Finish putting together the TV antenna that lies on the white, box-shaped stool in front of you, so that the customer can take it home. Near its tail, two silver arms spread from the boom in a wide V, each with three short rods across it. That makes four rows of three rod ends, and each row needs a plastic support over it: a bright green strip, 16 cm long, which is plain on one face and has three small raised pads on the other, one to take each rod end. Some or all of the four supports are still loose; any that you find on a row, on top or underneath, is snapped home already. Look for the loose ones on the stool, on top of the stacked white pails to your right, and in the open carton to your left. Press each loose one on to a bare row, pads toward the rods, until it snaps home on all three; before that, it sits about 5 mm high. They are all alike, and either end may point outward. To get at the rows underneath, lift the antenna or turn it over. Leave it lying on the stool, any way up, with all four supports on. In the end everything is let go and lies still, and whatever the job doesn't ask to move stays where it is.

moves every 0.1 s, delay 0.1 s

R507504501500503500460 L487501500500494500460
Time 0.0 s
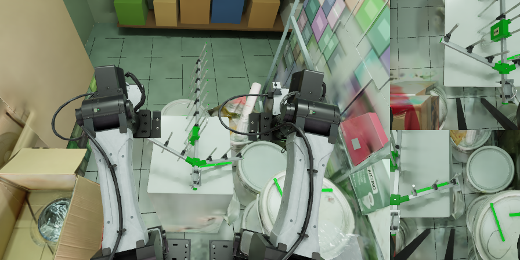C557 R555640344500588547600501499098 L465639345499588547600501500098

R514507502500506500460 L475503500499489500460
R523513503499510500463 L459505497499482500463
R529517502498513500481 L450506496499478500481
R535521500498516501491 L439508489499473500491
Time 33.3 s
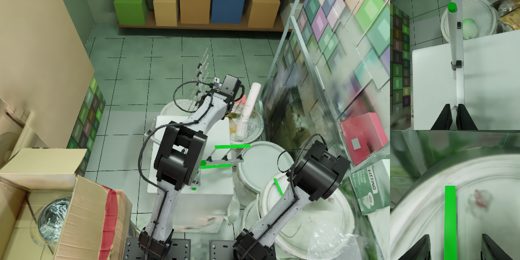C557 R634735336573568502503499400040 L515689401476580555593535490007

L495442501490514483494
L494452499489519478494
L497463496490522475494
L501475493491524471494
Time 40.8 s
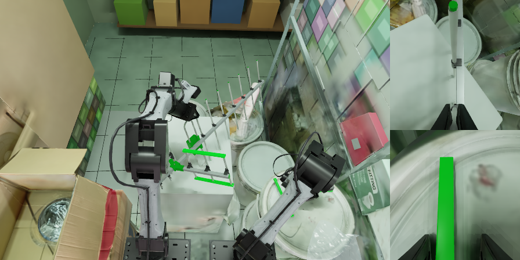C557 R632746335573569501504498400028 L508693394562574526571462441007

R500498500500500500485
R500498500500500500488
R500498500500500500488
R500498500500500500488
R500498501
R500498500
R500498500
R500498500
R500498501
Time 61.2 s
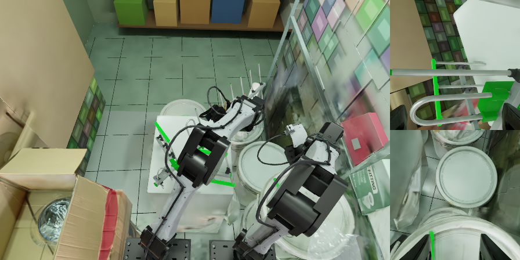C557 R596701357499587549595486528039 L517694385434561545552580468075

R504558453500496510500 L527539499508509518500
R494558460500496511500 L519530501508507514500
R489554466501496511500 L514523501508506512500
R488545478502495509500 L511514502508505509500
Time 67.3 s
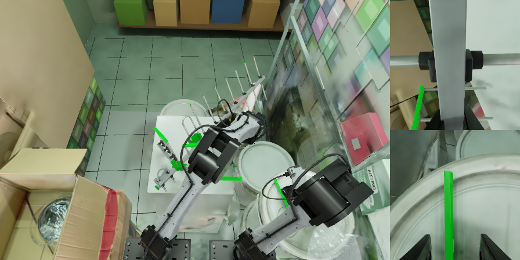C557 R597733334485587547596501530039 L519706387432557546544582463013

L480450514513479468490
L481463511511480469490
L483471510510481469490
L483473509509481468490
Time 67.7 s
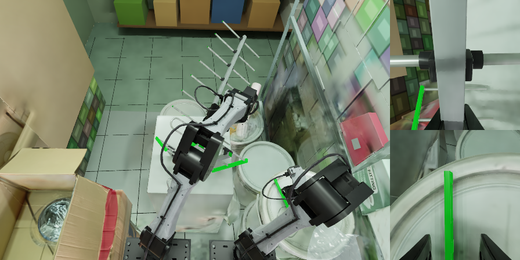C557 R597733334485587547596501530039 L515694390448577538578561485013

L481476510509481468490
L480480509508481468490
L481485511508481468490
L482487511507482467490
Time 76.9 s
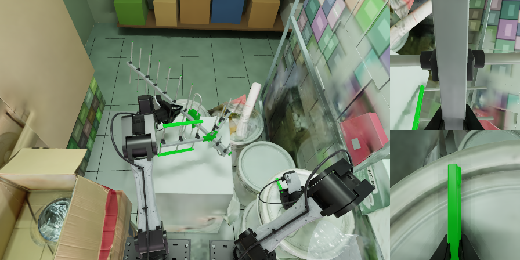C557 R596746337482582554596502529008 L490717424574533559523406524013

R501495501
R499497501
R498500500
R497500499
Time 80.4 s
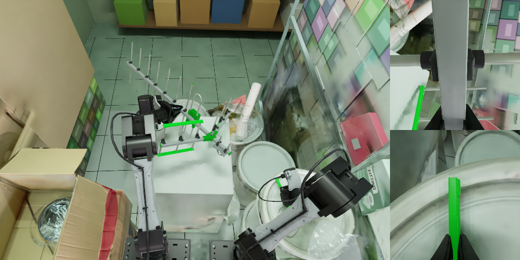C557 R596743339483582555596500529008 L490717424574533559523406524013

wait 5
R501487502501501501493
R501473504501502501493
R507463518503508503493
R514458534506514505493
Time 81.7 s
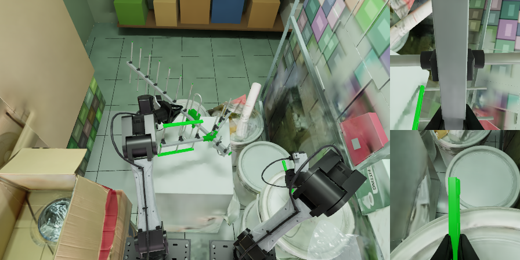C557 R601729355489577562599505512008 L490717424574533559523406524013

R490486561510528536493
R486487560510526539493
R481485559510524541493
R478484559509522542493
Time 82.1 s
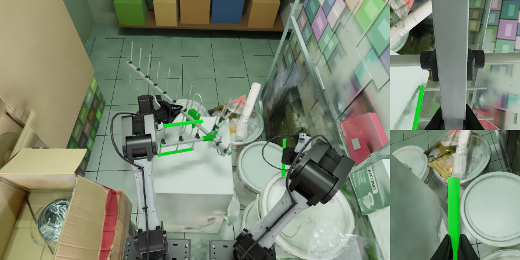C557 R599723376487565574595530490008 L490717424574533559523406524013

R472484556508519545493
R469483555507516546493
R464483552505513548493
R461482550503511549493
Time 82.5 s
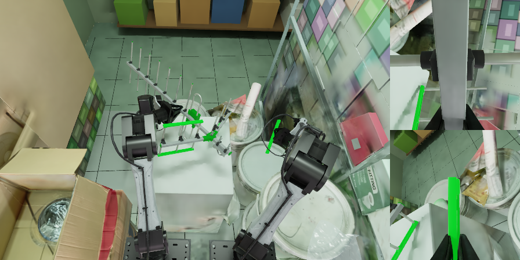C557 R591715397480551584575563481008 L490717424574533559523406524013

R456482547501508550493
R453482545500506550493
R449482541498503551493
R447483537495500551493
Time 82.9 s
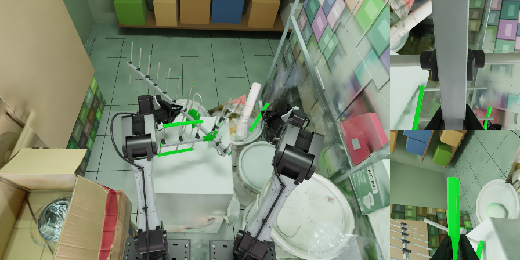C557 R576707413467534588541589481008 L490717424574533559523406524013

R449486530493498548493
R452489524492497544493
R459499515492496537493
R465508509491496532493
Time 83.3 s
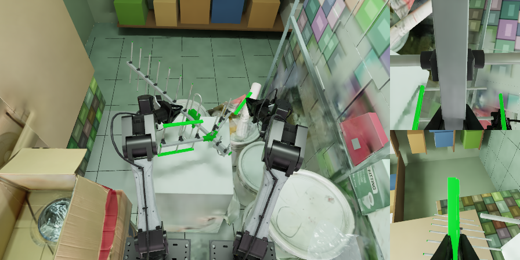C557 R559699424454519587501598480008 L490717424574533559523406524013

R475517503492497523493
R483520499493497517493
R491516498495498510493
R496512498496498506493
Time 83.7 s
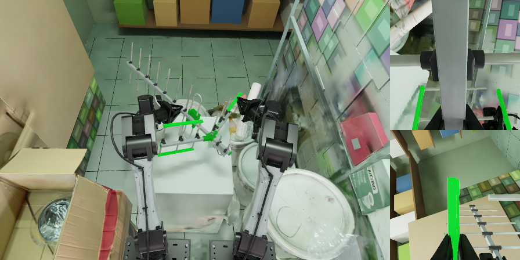C557 R551701425448514585482595474008 L490717424574533559523406524013

R497508498498499504493
R497507499499499503493
R498507499
R497509498
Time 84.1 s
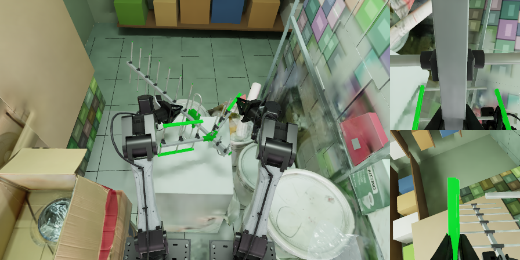C557 R551702425448513585479594472008 L490717424574533559523406524013

R497508498
R498504499
R499501499
hold
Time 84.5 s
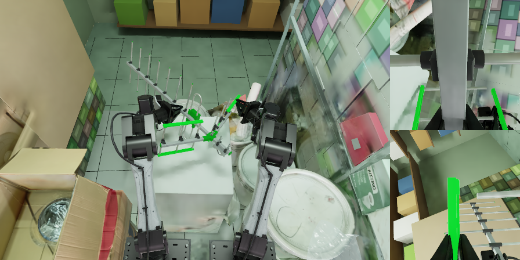C557 R550704425447513584477593471008 L490717424574533559523406524013

hold
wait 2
R493500503501500499493
R488500505502501498493
R487500506
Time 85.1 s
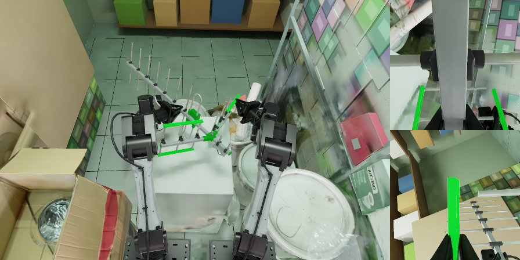C557 R549703425446512583478593472008 L490717424574533559523406524013

R489501506501502498493
R494501506502503498493
R497501507502504498493
R497501507501504498493
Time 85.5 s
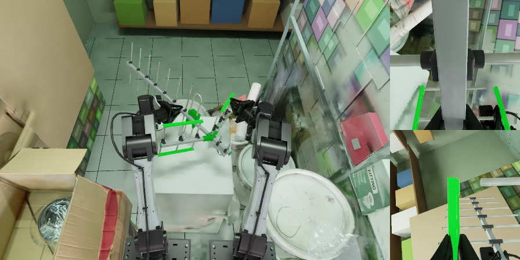C557 R544703426445511583479594473008 L490717424574533559523406524013

R497500507501504498493
R500501505502504498493
R502504503502503498493
R504505502500503498493
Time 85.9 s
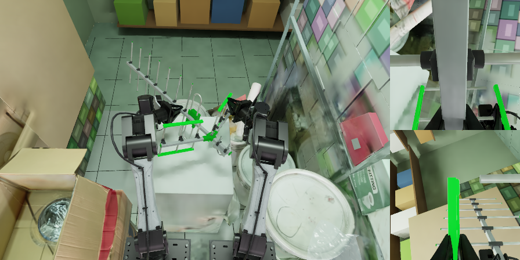C557 R541704427446511583480595475008 L490717424574533559523406524013

R504504502500503499493
R504501502500503499493
R504501502
R504501502
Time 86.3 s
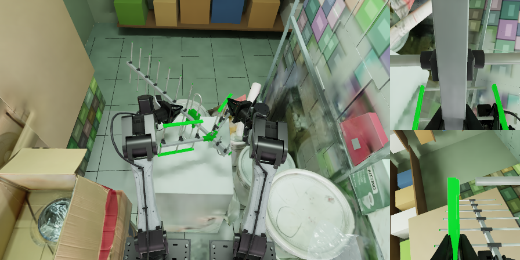C557 R541705427446511584480595475008 L490717424574533559523406524013

R504501502
R503501502
R502501501
hold
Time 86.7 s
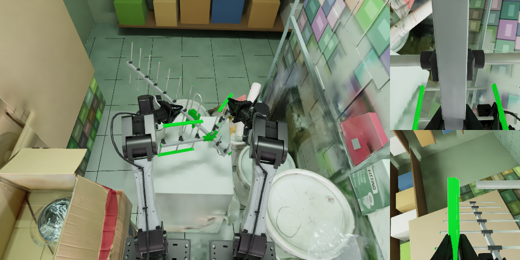C557 R542705427448511585479595475008 L490717424574533559523406524013

hold
hold
hold
hold
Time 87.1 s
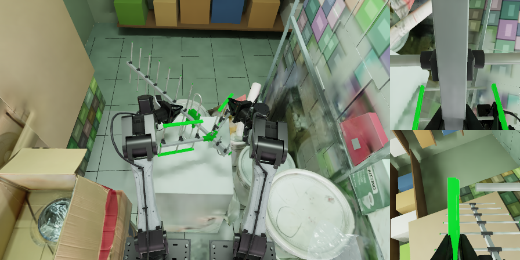C557 R542705427448511585480595475008 L490717424574533559523406524013

hold
R499501500
R499504500
R499506499
R499507499
R498505499
R498503499
R498503499
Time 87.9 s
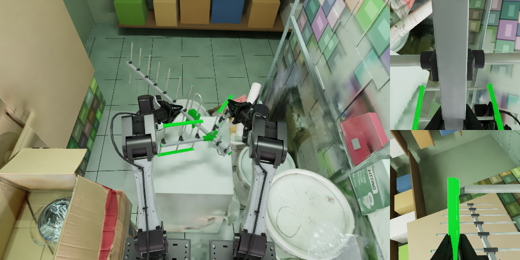C557 R542707427448512585480595474008 L490717424574533559523406524013

R498505499
R497508497499499499493
R496512496
R496513496498499500493
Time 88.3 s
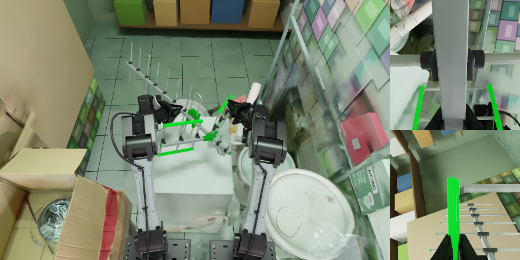C557 R542707427448511585480595475008 L490717424573533559523406525013

R495516495497499500493
R494519494496499501493
R493522493495499501493
R492526491494499501493
R492529490494498501493
R491532489493498501493
R489536488491498501493
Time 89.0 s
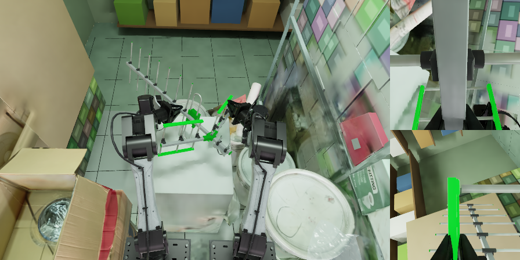C557 R542708427449511585480595475008 L490717424573533559523406525013

R488539487490498501493
R487542485490497501493
R487543485489497501493
R485546483488497502493
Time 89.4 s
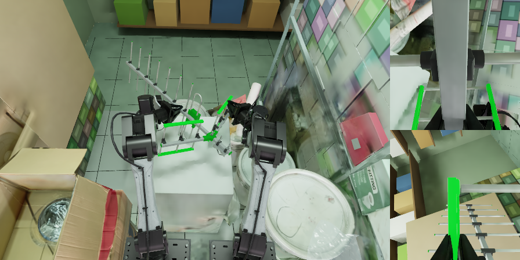C557 R542709427449512585480595475008 L490717424573534559524406524013

R485547483488497502493
R484550481487497502493
R483553480486497502493
R482555479486496502493
R481558478485496502493
R480559477485496502493
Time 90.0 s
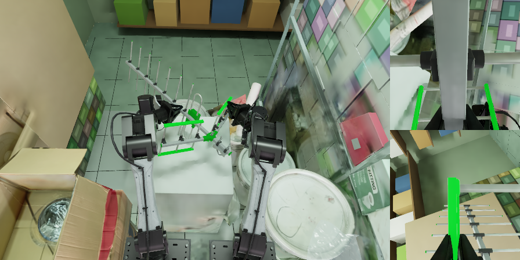C557 R542710427449512585480594474008 L490718424573534559524406524013

R480561476484496502493
R479564474483496502493
R479564474484496502493
R479563474484496502493
R479565474483496502493
R479565474483496502493
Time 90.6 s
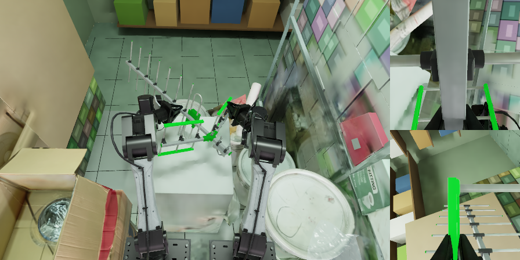C557 R542710427449512585480594474008 L490718424573534560524406524013

R479564474483496502493
R479565474483496502493
R479564474483496502493
R479565474483496502493
R479565474483496502493
R479564474483496502493
R479565474483496502493
R479565474483496502493
R479564474483496502493
R479565473483496502493
R479565474483496502493
R479564474483496502493
R500500500500500500493
hold
R498505498
R498505498
R498505498
R498505498498499500525
R498505498498499500525
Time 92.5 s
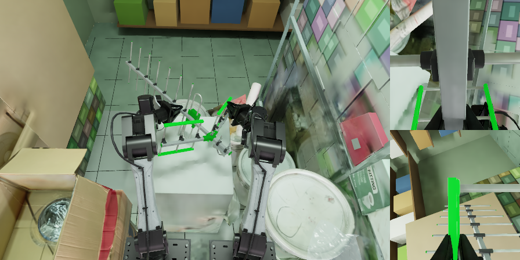C557 R542710427449513585479594474011 L490718424573534560524406524013

R498504498499499500517
R498500499 L499499503
L498499503502500502490
L498499503502500502490
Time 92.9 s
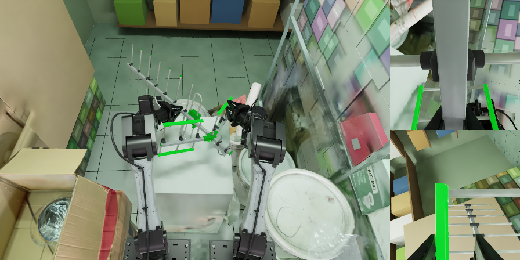C557 R542711426449514585480594472031 L491718423574533558522406526013

R507499488 L498499503503500502490
R514498478499500501500 L498499503
R525501465494501502500 L498499503
R536499458489502503500 L498499504
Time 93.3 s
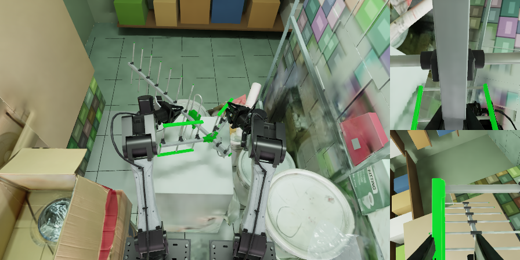C557 R542712423448514585480594472032 L491718423575532557523406524013

R548506453480504506500 L496500506499496501490
R552506453476506508500 L495500506499496501490
R546489454479506509500 L497499505500498501540
R540477454482505510500 L498499503501499501540
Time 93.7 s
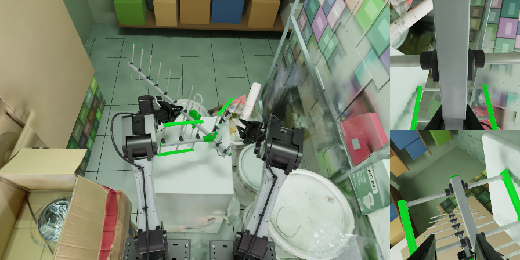C557 R557723406452537579468577445032 L491718423574533558522406525019

R532474449482505512500 L499500501501500501540
R527476445482505514500 L499505498500500501525
R520474441483506516500 L499505497499500501517
R514471440485507517500 L499505497499500501506
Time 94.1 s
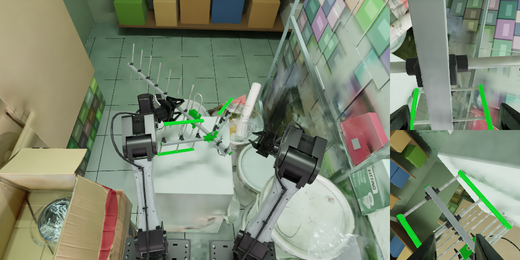C557 R567723387450553568452548427032 L491716425574532559522405524073

R507465438486507518500 L493503493
R502462438486508520500 L487500489
R496457441488509521500 L480495483
R492455443490510522500 L476486480
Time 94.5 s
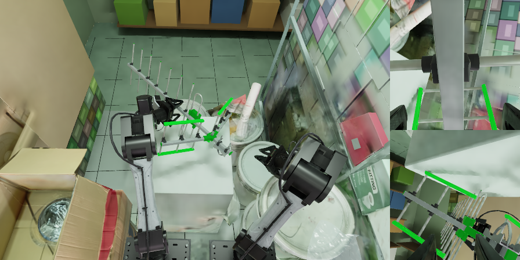C557 R568717364442558557437512424032 L488718423573534559523406526076

R488455450492510520500 L479469482503501500500
R488456457494510518500 L483455486506502500500
R489461468497509515500 L492452490506503500500
R491466475498508513500 L498457493505504500500
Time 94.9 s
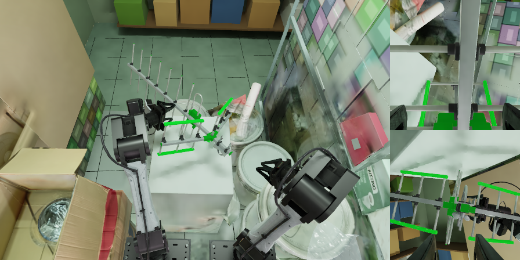C557 R564705345434553553430481432032 L480715418572536560522407529076

R493473483500506509500 L502467494504504500500
R495478488501506506500 L503474494504503499500
R498484494502504503500 L502478496504502499500
R499487497502504502500 L502481496503502499500
